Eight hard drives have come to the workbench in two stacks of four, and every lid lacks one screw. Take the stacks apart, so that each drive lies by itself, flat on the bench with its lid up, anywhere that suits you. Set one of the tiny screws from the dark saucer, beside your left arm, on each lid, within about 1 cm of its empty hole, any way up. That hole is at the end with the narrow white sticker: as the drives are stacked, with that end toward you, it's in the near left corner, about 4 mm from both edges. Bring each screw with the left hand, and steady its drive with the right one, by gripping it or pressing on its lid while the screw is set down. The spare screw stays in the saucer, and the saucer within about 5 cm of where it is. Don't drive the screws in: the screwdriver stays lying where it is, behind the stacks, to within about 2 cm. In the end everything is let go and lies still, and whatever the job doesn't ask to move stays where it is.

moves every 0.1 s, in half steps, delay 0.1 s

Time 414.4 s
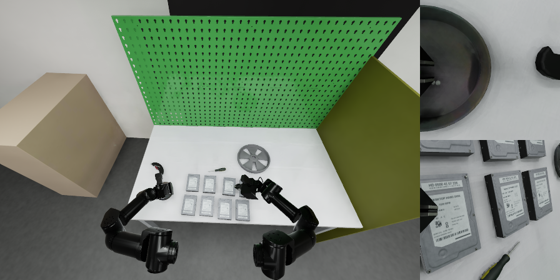C552 R550805374431568523532500595000e623732290 L412818370491595531596500528011e386727285

L502504500502500500488
L502502500500500500488
L502502498500502500495
hold
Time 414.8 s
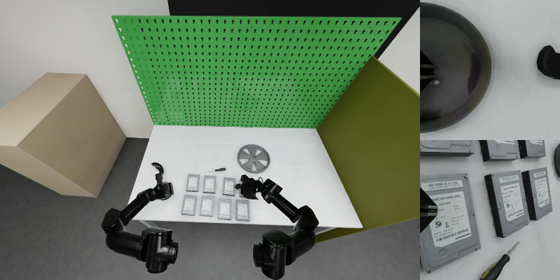C552 R550805374431568523532500595000e623732290 L413819371491595531596500528004e386728285

L500498498
L500494498
L501476488
L505460476
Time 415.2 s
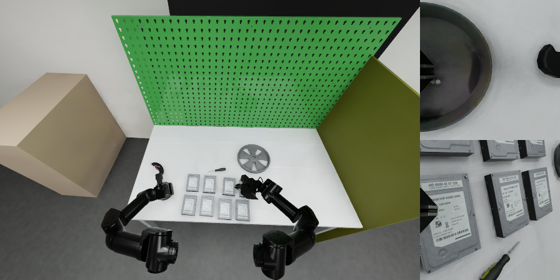C552 R550805374431568523532500595000e623732290 L413817369492595531596499528004e385726284

L508456466
L510460457
L507478472
L499494490
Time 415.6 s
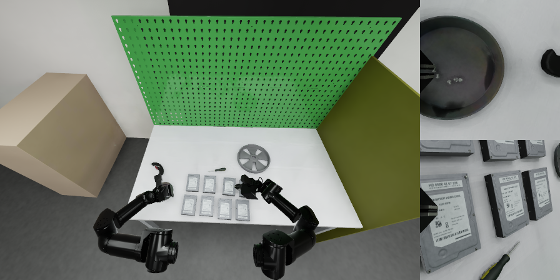C552 R550805374431568523532500595000e623732290 L415810363491595531596500528004e382720281

hold
hold
L498498502
L498498502
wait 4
R488500503 L522492505500510500497
R476500503 L544486508502518500497
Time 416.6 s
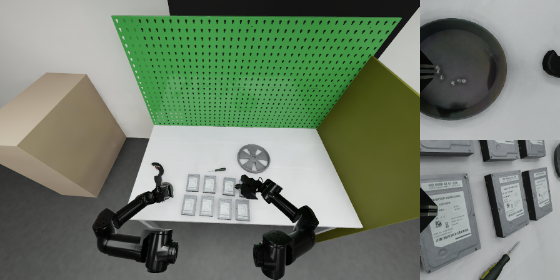C552 R550805374431568523533500595000e622733291 L416810362491595531597500525004e382720281

R462500506 L565486517504524498497
R454500506 L569490521502528498497
R452502504 L571494524502528498497
R452502504 L568496529504526498497
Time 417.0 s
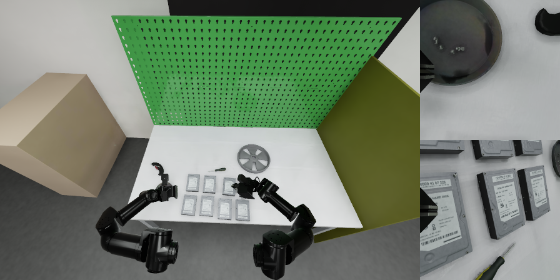C552 R543805375431568524533501594000e620734293 L428808366498594534600500507004e384724284

R454502504 L570498529504526496497
R454500504 L567498527502528498497
R452500504 L567498527502528498497
R452502506 L570498529504528498497
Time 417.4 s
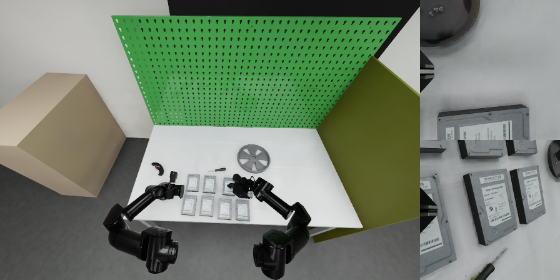C552 R535805376431568524533501594000e616737296 L441808371506593535599499486004e389730291

R452502506 L569498527504528498497
R454502506 L571498522502528498497
R454502504 L571498516502528498497
R454502504 L573498512502528498497
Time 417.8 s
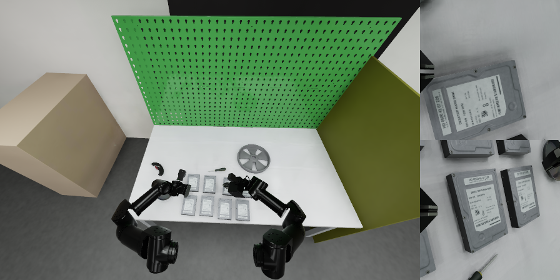C552 R527806377431568524533501594000e611739299 L455807375514592535594498467004e395734298

R454502504 L572498504502528500497
R454502506 L572498498504528500497
R454502506 L574498492502528498497
R454502504 L574498488502528498497
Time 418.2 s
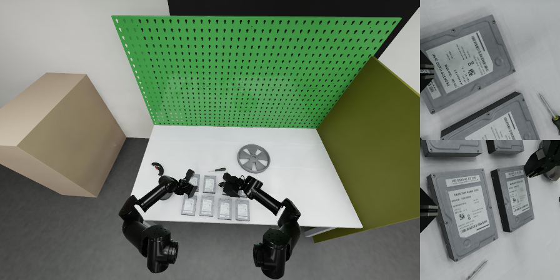C552 R518806378431568524533501594000e606741302 L469808375521592533586499449004e401736303

R454506504e466520510 L573498486502528500497
R458510504e466520508 L567498481502526500497
R470508500 L545498486502516498497
R478510499 L535502488500514500497
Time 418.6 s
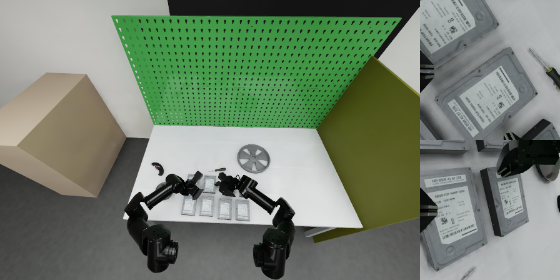C552 R511807379431568523532501595000e601743304 L481807373527591531576499435004e406738307

R482514503 L536508490500514500497
R482514501 L540506490502514500497e520514507
R484512499 L530506490502512500497
R490508499 L522502491498506498497
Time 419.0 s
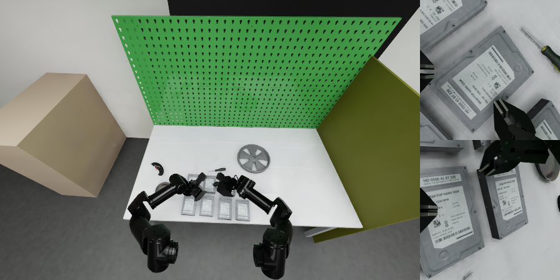C552 R509810380431568524533501595000e598745305 L487808371530591530570500429004e408739309

R492508498 L514506495498504500497
R494508498 L512510499500506500497
R494508498 L512512497
R494508498 L512512497500504500497
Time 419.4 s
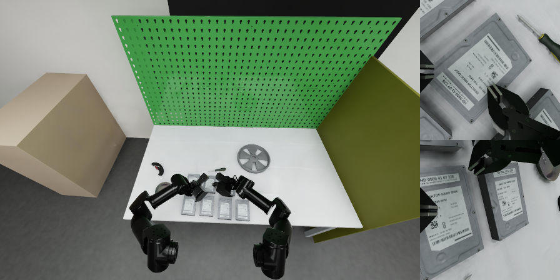C552 R508811380431568524533501595000e597745305 L489810371531591528568500427004e410740309

R492508498 L514512497500506500497
R494508496 L514510497
R496506496 L508506500
R498504498 L504502500
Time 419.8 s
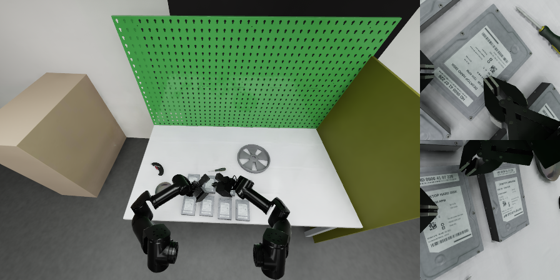C552 R507811380431568523533501595000e596745305 L491811370532591528566500425004e411740310

R498504498
R496502498
hold
hold
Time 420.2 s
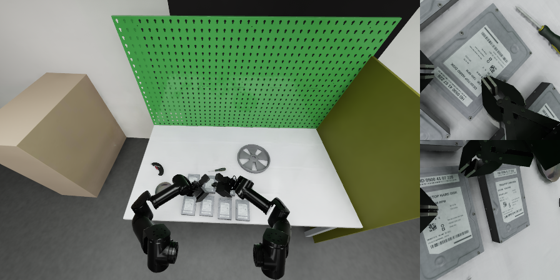C552 R507812380431568523532501595000e596746305 L490811371532591528566500425004e411740310

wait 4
R500504500 L502504504
R500506500 L502506508
R500506500 L502506506
L502504502
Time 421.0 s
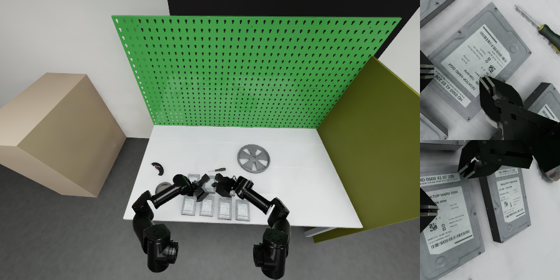C552 R507813380431568524532500595000e596746305 L491812371532591528566500425004e412741311

R500504498 L502504500
L500504500
R500504498
R500504498 L500504498
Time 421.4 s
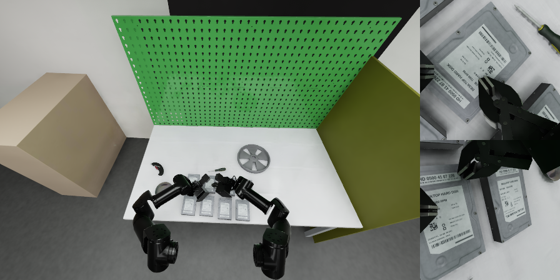C552 R507813380431568524532500595000e596746305 L491813372532591528566500425004e412741311

R500506498 L500504498500500500514
R500506498 L500504498500500500508
R500506496 L500502500500500500505
R500506496
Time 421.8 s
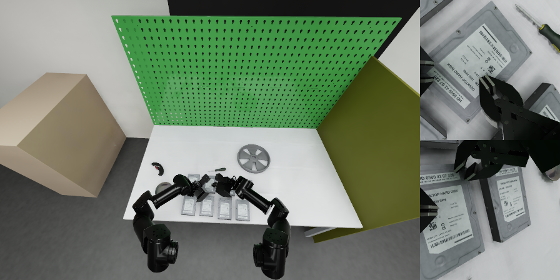C552 R507813380430568524532500595000e595746305 L491813371532591528566500425012e412741311

R500506496 L500492500
R500506496 L500486500
R500506496 L478476499
R500506496 L454470498
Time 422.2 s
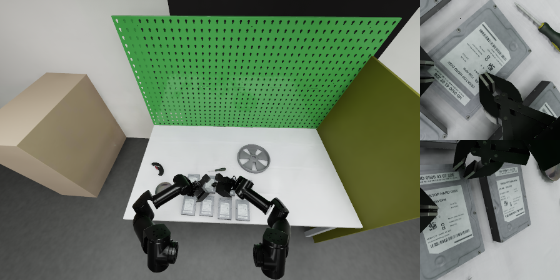C552 R507813380430568524532500595000e596746305 L491811371532591527566499425012e410739310

R506484496 L434476497500498502500
R512462493 L430482496498496502500
R524450497 L426490494
R536450504 L426496494498498504500
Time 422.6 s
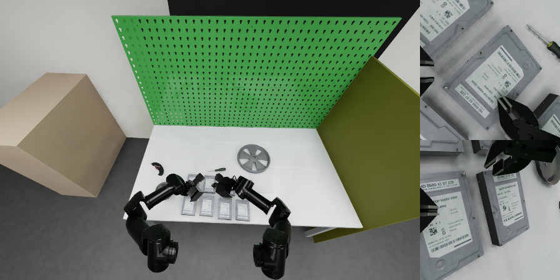C552 R508808378431568523532501595000e598745305 L477807370531591527567499426012e402734306

R528472505 L423500492
R514488505 L425500492498498502500
R502494502 L423502490498496502500
R500494502 L423502490498496504500
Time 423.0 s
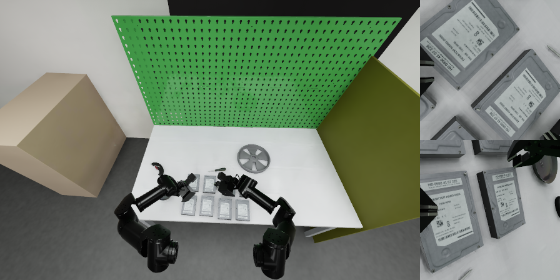C552 R511805379431568523532501595000e602743304 L463807368529592526568499427012e394729300

R502496502 L425502488
R502496502 L425502490498498504500
L423502490
L425502490498496502500
